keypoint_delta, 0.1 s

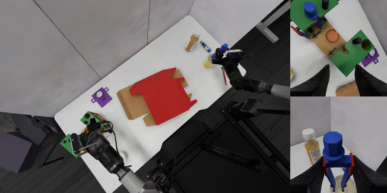R 426 729 404, -8 31 95, 99 -3 10, 43. L -234 702 -28, -36 92 16, -16 -24 96, 41. Camera 948, 1 98 20, 100 -1 0

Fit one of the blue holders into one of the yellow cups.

R506504510557505505472508494 L474500486480498481479488470
